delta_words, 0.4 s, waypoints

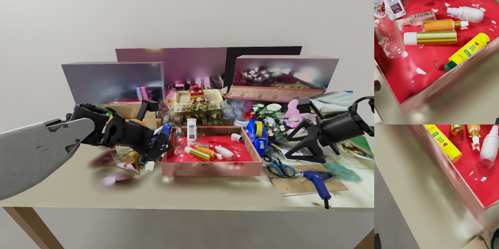R 298 260 357, -58 72 38, 54 -1 84, 89. L -93 261 387, 49 62 61, 78 0 -63, 89. Base. Head 0 27. Camera 484, -1 46 89, 100 1 0

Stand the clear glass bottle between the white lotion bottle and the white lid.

R right 0 L right 0 tipaway 0 B520501500
